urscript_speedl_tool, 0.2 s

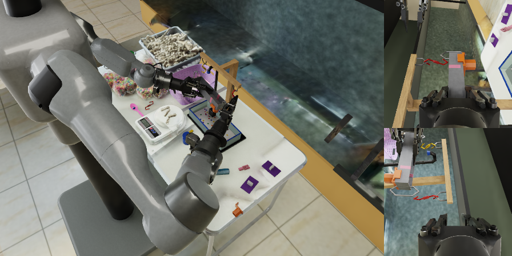R 156 683 688, 47 -6 88, 3 -100 -8, 33. L 75 799 849, 97 17 -19, -17 98 -2, 32. Camera 1059, 0 77 63, 100 0 0

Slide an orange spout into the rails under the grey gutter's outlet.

speedl(in_tool([0.005, -0.008, -0.005, 0.01, 0.01, -0.02]), a=5) # right
rq_move(162) # right
speedl(in_tool([-0.009, -0.026, 0.035, 0.36, 0.02, 0.31]), a=5) # left
rq_move(255) # left
